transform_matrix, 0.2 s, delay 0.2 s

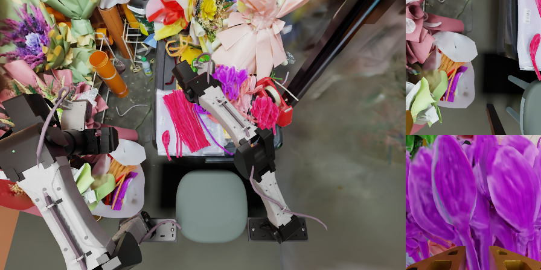R 504 -9 145, 58 -40 -71, -15 -91 39, 15. L 240 334 308, 41 2 -91, 7 -100 0, 94. Camera 43 42 869, 35 -1 -94, 0 -100 1
right matrix: 0.803 -0.149 0.577 0.504 0.117 -0.910 -0.398 -0.009 0.584 0.387 -0.713 0.145; gripper: 0.015
left matrix: 0.910 0.067 0.408 0.240 0.062 -0.998 0.025 0.334 0.409 0.003 -0.913 0.308; gripper: 0.094

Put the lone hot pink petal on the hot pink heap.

right matrix: 0.795 -0.063 0.603 0.452 0.146 -0.946 -0.290 0.048 0.589 0.319 -0.743 0.165; gripper: 0.023
left matrix: 0.901 -0.010 0.433 0.225 -0.007 -1.000 -0.008 0.345 0.433 0.004 -0.901 0.311
